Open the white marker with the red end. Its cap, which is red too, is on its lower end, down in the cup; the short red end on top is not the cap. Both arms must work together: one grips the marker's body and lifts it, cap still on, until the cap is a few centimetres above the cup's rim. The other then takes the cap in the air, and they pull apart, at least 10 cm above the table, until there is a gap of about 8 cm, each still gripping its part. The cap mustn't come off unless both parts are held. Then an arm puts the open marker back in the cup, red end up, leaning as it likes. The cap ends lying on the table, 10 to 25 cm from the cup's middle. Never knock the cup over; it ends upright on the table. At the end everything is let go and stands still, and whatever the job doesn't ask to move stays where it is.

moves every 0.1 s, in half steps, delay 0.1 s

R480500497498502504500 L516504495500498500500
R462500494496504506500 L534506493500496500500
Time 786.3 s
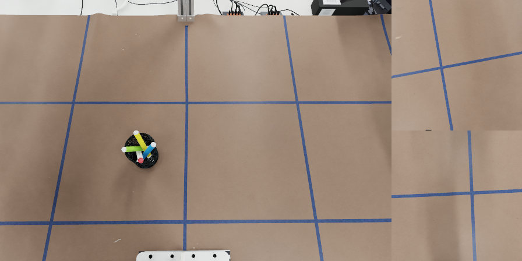C569 R690643327496600509600504498087 L310629321500599514598503482087

R411502486491510514500 L575514483498490500500
R369502479487514521500 L613522475498486498500
R329502475481518527493 L647528468496480498493
R303502470479522531493 L669532463496478498493
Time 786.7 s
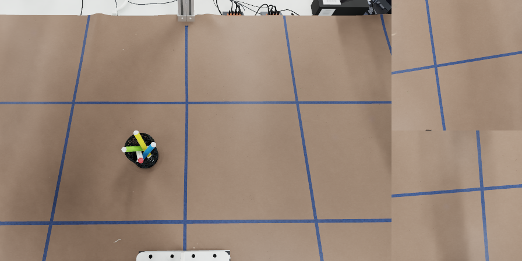C569 R681643326492599506599509494087 L318631320499599513599503486087

R289500469477522533490 L682534458496476498489
R280500467477524535490 L688536456496476498489
R276500467475524535491 L692536456496474498492
R274500465476524537494 L694536456496474498493
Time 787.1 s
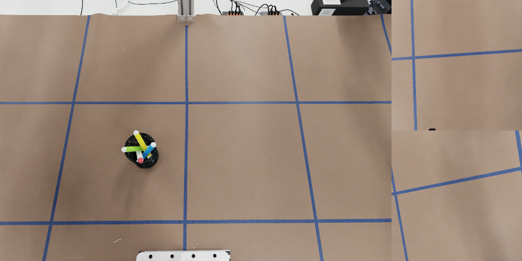C569 R654644322477597497596523482079 L342636314499599510600502497077

R272498465476524537493 L694536456496474498493
R272498465476524537495 L694538456496474498494
R272498463476524537493 L694538454496474498492
R274498463475524535494 L694538454496474498493
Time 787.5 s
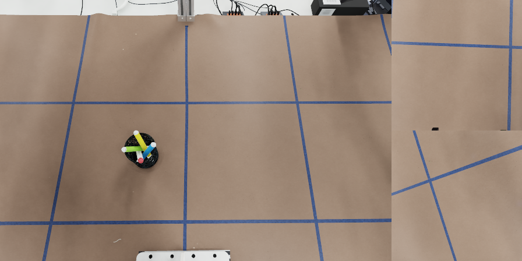C569 R626644318461592492589535469073 L365640309498600508600501508071

R276500461475524535493 L694536454496474498493
R276500461475522535494 L694536454496474498494
R276500461476522537493 L694536454496474498493
R276500461476522537494 L694536454496476498494
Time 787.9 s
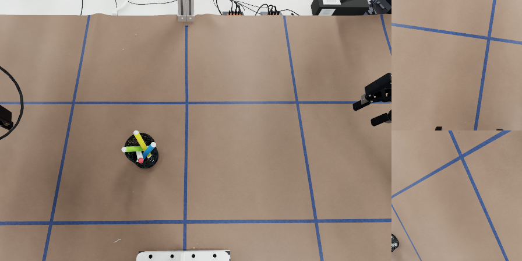C569 R603644315449585488580542459068 L385645305498600507599501517066

R276500461474524537493 L694536454496476496493
R276500463474524537494 L696536454496476496493
R276500463474524537493 L694536456496474498493
R274498463476524537494 L694538456496474498494
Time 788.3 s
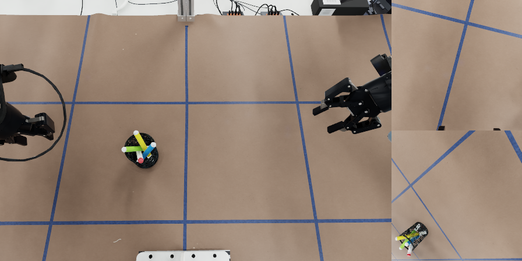C569 R573644310434574486567550445061 L412650299499600504596500528059

R274498463476524537493 L694538456496474498493
R274498463476524537494 L694538454496474498493
R274498463476524537493 L694538454496474498493
R274496463476524537494 L694538454496474498494
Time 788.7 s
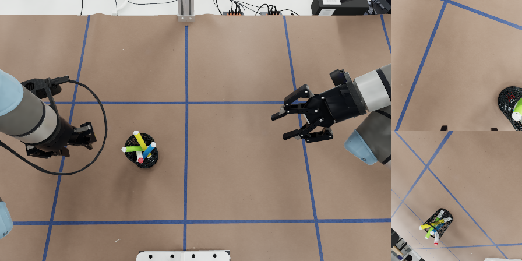C569 R546644306422561486553553434056 L435654294499600503592500539052

R278496465476524537493 L690538456496474498493
R282496465476524537494 L686536456496474498494
R317496472479520531495 L657530463496478498495
R351498476483516525500 L629524469496482498500
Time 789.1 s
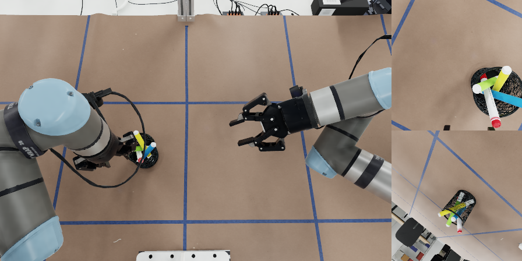C569 R523644303414550489540553425051 L455658289500600501588500547047

R399498484489510516500 L585516478498488500500
R437498489492506510500 L554510488498494500500
R466498493496504506500 L528506493
R482498497 L514504497
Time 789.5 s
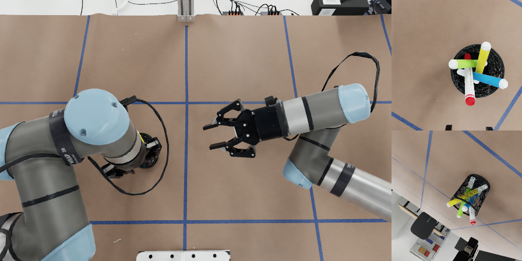C569 R509644301410542491532551420048 L467661286500600500585500552044

R492498498 L506502498
R496500498
hold
hold
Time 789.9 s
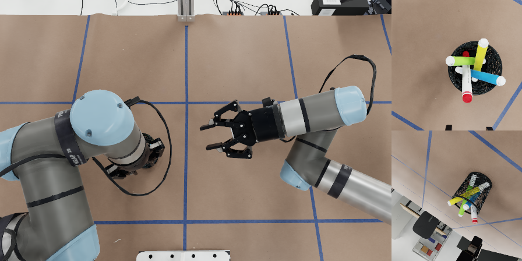C569 R507644301409541492530551420048 L468661286500600499585500552044

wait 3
L496510506
L495520512
L489540522500504500495
L483556533500506500495
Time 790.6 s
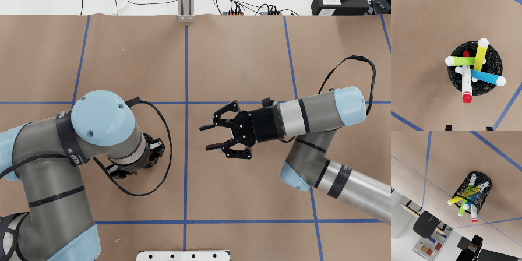C569 R507644300409541492530551420048 L468663286500600499585501552044

L480560537500506500494
L480560537
L481554533
L483550529
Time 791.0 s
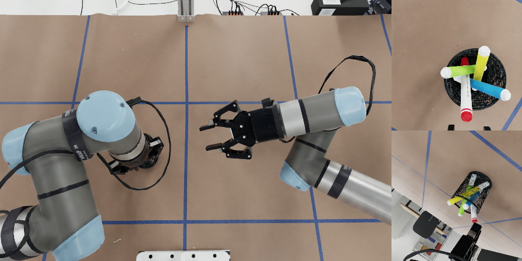C569 R507644300409541491530551420048 L466670290500600499586501550038

L485540523
L487530519
L491520512500500500462
L494512508500500500462
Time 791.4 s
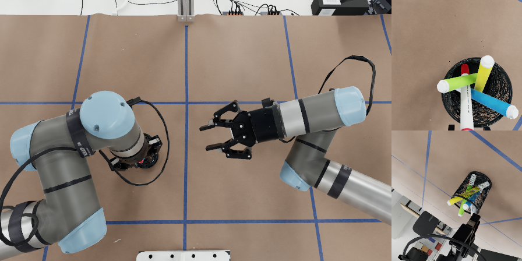C569 R507644300409541491530551420048 L465674293500600499587501550038

L496508506500500500462
L498504504
L498502504500500500475
L498500502502500500484
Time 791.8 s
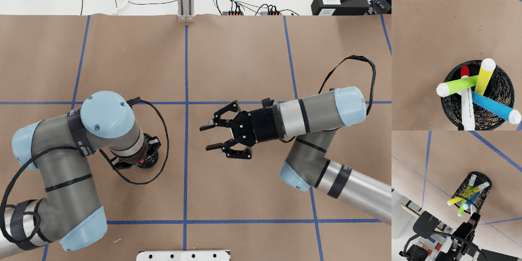C569 R507644300409541491530551420048 L464675293500600499587501550016

L498500502502500500484
L498500502502500500484
hold
hold
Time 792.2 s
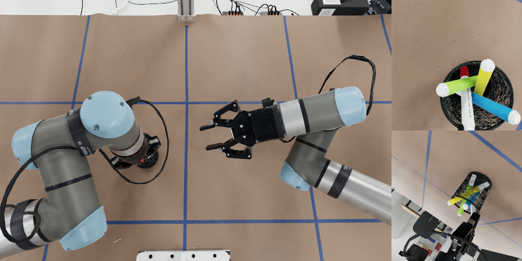C569 R507644300409541492530551420048 L464675294500600500587500550016

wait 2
L498496496
L498492494
L501478486
L505464478
L513442467
L520426457
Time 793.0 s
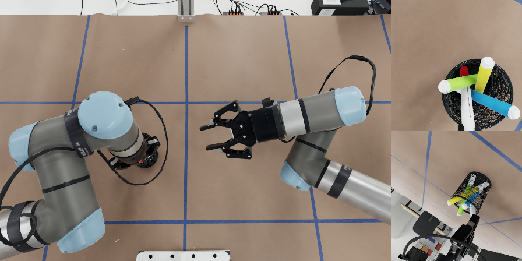C569 R507644300409541492530551420048 L464672292500600500587500550016

L526410453
L528400449
R496500500 L524390455500502496490
R494500500 L520384463502504494490
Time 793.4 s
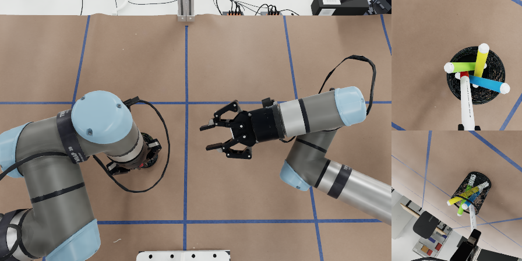C569 R507644300409541492530551420048 L467662287500600500587500550016

R480506497 L513384469505512482490
R464510496 L509386476511520472490
R442520490502498500500 L505400480516528457490
R425526487 L503416484522536447490
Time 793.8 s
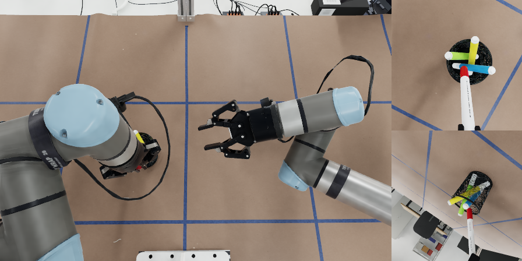C569 R505645300409541492530552420048 L469649283508600503589492545016

R415530488504496500500 L503438486524540441490
R411530486 L503456488525542437490
R423526487 L502470490522536447490
R435522489 L500478490518530455490
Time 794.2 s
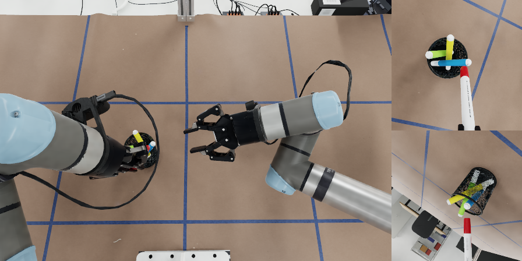C569 R496647299409541491531553421048 L469643282529595508590469531016

R456516492 L500484492513520469490
R472510493 L500488494507512482490
R484506495 L500492498504508490490
R490504496 L500496498502504496490
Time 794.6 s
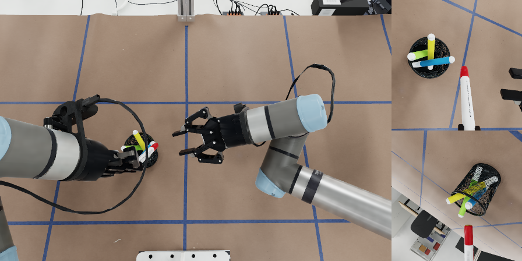C569 R490649298409541491531553421048 L469641281545589510587454519016

R494504496
R496504496
R496504498
hold
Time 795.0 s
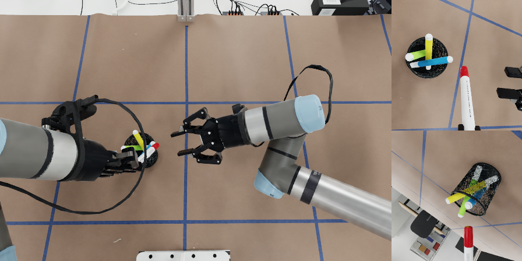C569 R490650298409541491532553421048 L469641281545589510587454518016

hold
hold
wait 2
R494504500502500500495
R486510501502500500495
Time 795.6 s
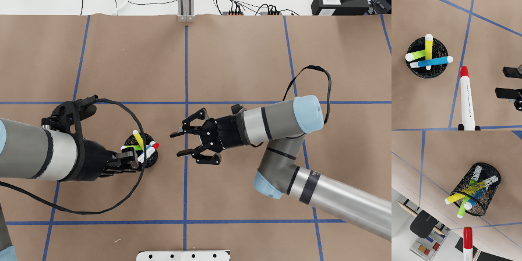C569 R489650298409541491532553421048 L469640281545589510587454518016

R468524503502500502492
R450538506502500502492
R440544506502498502493
R434546505502498502495
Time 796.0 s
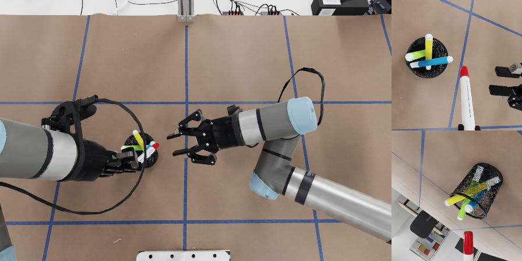C569 R485653299409541491532554422041 L469640281545589510587454518016

R438540503
R444532500
R452526498
R458522498
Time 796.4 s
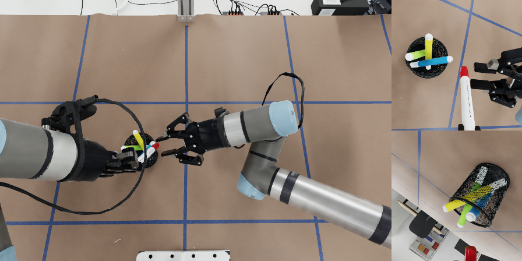C569 R479658299409540491532554422038 L469640281545589510587454518016

R466516497
R472512497
R482508499500500500462
R488504499500500500462
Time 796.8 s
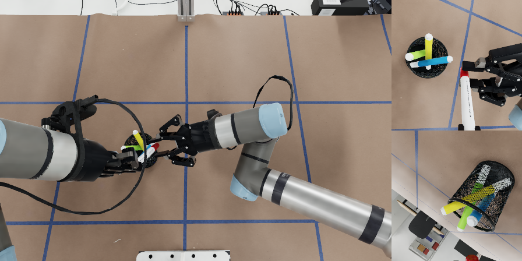C569 R474660299409540491532554422038 L469640281545589510587454518016

R494502498500500500462
hold
R498500500500500500471
R500500500500500500482
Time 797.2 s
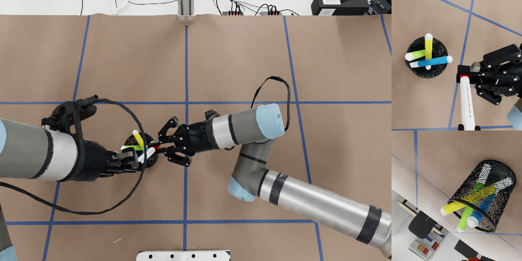C569 R473660298409540491532554422018 L469640281545589510587454518016

R500500500500500500482
R500500500500500500482 L498500500
L498498498
R500502502 L498494496
L496490492
R502504504 L491478482
R504508506 L489468474
R506512508 L484452461
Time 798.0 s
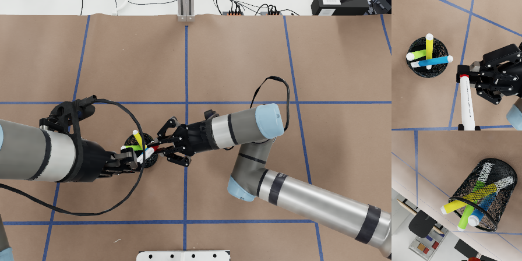C569 R473660299409540491532554422018 L468639280545589510587454518016

R506510510 L480442453
R504508510 L478434447
R504506512 L476432443
R504504510 L478442451
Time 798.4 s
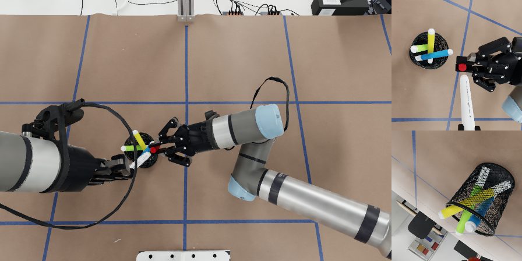C569 R473662299409540490532554422018 L466632274545589510587453518016

R502502510 L482452461
R502500508 L487468473
R502500506 L491480484
R502498506 L496490490
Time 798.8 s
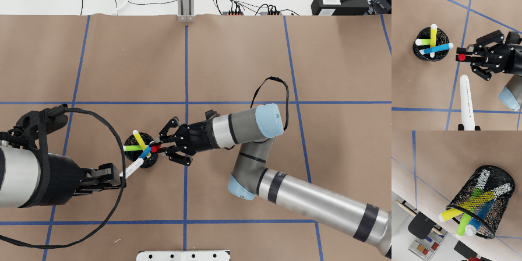C569 R474663300409540490532554422018 L465627270545589510587453518016

R502498506 L498494494
R502498504 L498498498
R500498504
hold
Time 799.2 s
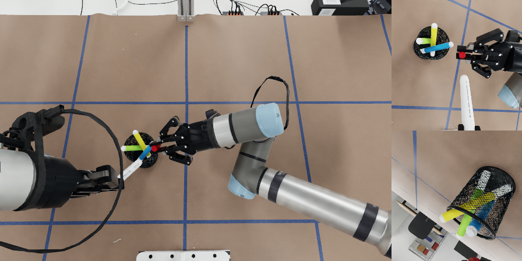C569 R474663300409540491532554422018 L464626269545589510587454518016

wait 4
R514496501500500494490
R530492505501500488490
R567482513503500472490 L500508508494498504490
R599476522504500460490 L501518516490494508490
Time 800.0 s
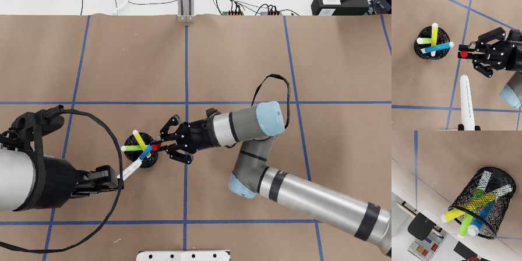C569 R475662301410542491533554422018 L464626269545589510587454518016

R613486527506500446490 L500542538477488523490
R617498531507500436490 L500562556465484533490
R601528532507500428490 L499580572454480544490
R585554532507500422490 L499588582446476550490
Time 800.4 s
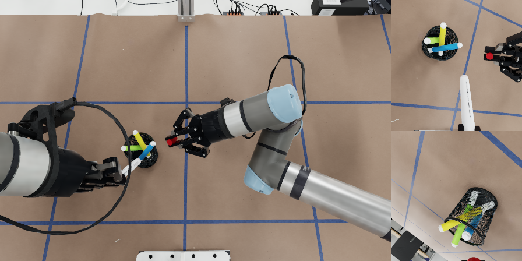C569 R488661305423563492545547424018 L464632274536593502590465527016

R569576533506500416490 L500594584446476550490
R561588533508500414490 L500594584448476548490
R556594536508500412490 L497594572462482538490
R549594532508498412490 L493594560471486527490
